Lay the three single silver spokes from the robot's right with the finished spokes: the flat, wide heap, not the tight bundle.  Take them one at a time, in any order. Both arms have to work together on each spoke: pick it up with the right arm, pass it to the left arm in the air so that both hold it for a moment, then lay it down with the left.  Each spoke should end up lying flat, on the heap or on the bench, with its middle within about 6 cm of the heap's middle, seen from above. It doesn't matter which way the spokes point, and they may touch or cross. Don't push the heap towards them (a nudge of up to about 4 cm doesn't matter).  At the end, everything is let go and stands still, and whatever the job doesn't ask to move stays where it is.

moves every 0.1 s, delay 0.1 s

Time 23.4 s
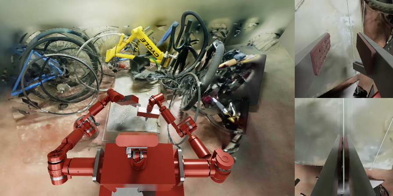C556 R496819411483598508598517491002e556758359 L483803433555582516583448480034e398753370

R461468498502506516499
R461468498503507516499
R470475498502506512499
R478483498501503508499
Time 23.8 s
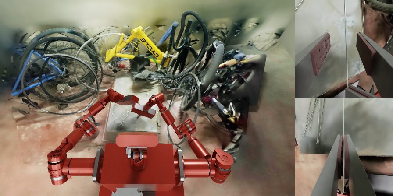C556 R480805409463592514590539482002e554760357 L483803433555582516583448480034e398753370

R489492499501501504499
R498498499
R500500500
hold
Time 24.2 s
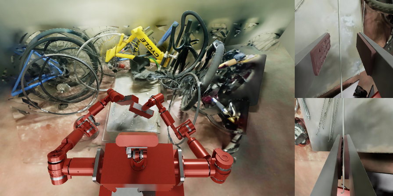C556 R476802409458589515588544481002e553761356 L483803433555582516583448480034e398753370

hold
L499500500500500500482
L498501500500500500482
L498501501500500500495
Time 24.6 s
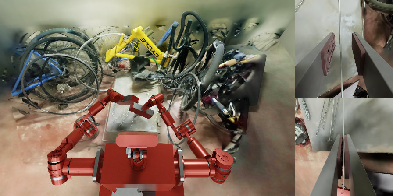C556 R476802409458589515588544481002e553761356 L482803433555582516583448481016e398753370

L498501501
hold
L500500500500500500484
L500500500500500500484
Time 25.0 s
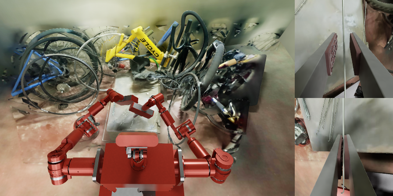C556 R476802409458589515588545481002e553761356 L482803433555582516583448480009e398753370

hold
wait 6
R500500499500500500519
R500500499500500500519
R500501500500500500510
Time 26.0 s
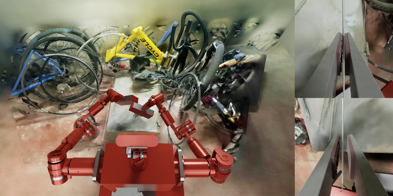C556 R476802409458589515587545481015e553761356 L482803433555582516583448480002e398753370

hold
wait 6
L499503503500500501499e503498501
L496512511502500504499e508496502
L491523520505501507499e513494502
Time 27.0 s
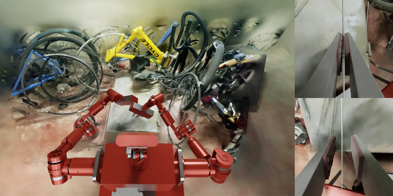C556 R476802409458589515587545481020e553761356 L480806435553583516584450480002e399753370

L485531525506503510499e517492503
L480535525506504512499e521490503
L478534522506504513499e521490502
L476531517505504513499e519491502
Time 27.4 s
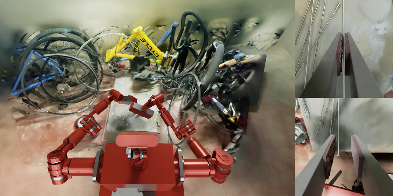C556 R476802409458589515587545481020e553761356 L472821446539590522590468472002e406750371

L480523512504504510499e515492501
L488513507503503506499e509495501
L496504502501501503499e504498500
hold
